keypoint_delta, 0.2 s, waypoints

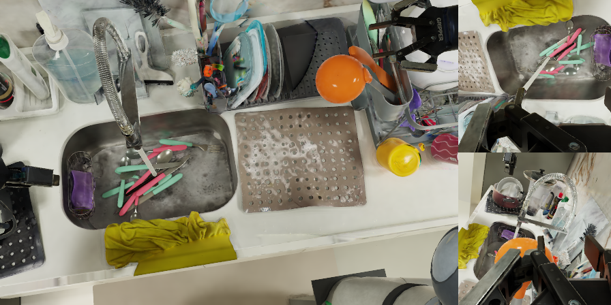R 261 692 433, -96 26 -4, -13 -33 93, 48. L -372 854 216, 35 92 14, -94 35 5, 88. Camera 1203, 0 95 31, 100 0 0

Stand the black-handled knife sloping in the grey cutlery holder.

R412477473526549510516557479 L500500500
